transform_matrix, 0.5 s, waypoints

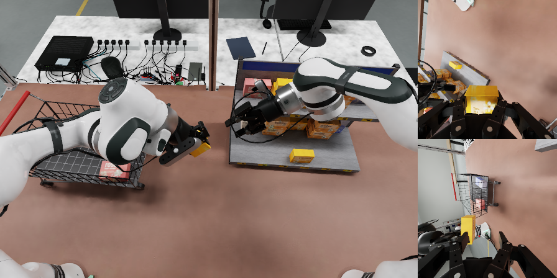R 456 -61 349, -23 83 -51, 0 -52 -85, 68. L 383 48 353, 14 -46 -88, -32 82 -48, 58. Camera -6 10 1011, 54 1 -84, 2 -100 0
right matrix: 0.974 -0.001 -0.228 0.456 0.194 -0.525 0.829 -0.061 -0.121 -0.851 -0.511 0.349; gripper: 0.068
left matrix: -0.938 -0.317 0.140 0.383 -0.345 0.820 -0.457 0.048 0.030 -0.477 -0.878 0.353; gripper: 0.058

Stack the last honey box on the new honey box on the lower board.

right matrix: 0.971 -0.030 -0.235 0.461 0.186 -0.521 0.833 -0.054 -0.147 -0.853 -0.501 0.353
left matrix: -0.959 -0.252 0.133 0.395 -0.285 0.832 -0.477 0.008 0.009 -0.495 -0.869 0.330; gripper: 0.017
